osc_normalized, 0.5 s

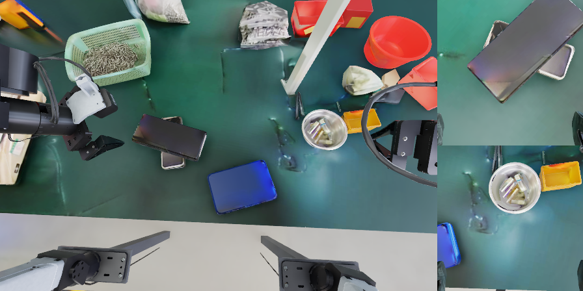R 278 -346 309, 47 3 -88, 4 -100 -1, 98. L 334 225 201, 31 -38 -87, -85 -53 -7, 98. Camera 152 -50 619, 32 4 -95, 4 -100 -2

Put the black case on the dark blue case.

[0.000, 0.000, 0.000, 0.000, 0.000, 0.000, -1.00, 0.096, -0.232, -0.194, -0.022, -0.022, -0.365, -1.00]
